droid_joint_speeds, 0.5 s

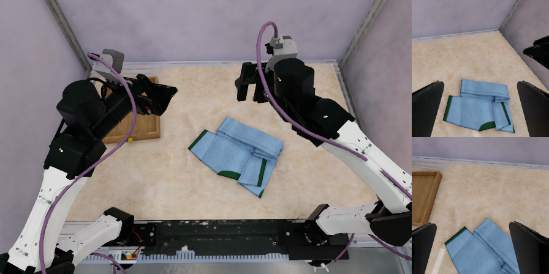R joints 43 72 84 -29 25 16, 323 -94 385, 92 29 -27, 25 -95 -16, 86. L joints -23 52 74 -23 11 -20, 263 148 436, 83 -56 -4, -51 -78 36, 86. Camera -181 21 949, 50 2 -86, 0 -100 -2

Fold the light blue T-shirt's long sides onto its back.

[-0.09, 0.08, -0.10, -0.05, -0.25, -0.20, 0.53, -0.10, 0.04, -0.05, -0.19, -0.11, -0.25, 0.54]
